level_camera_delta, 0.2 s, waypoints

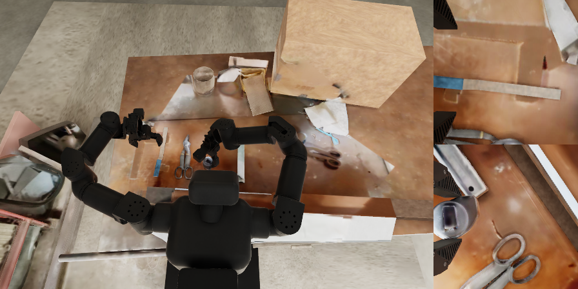R -47 1237 552, -10 99 -12, -78 0 63, 61. L -362 1177 616, 0 100 0, 100 0 5, 108. Camera 1324, 0 88 47, 100 0 0

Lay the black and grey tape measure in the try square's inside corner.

R554501509503496497475 L500500500500500500499
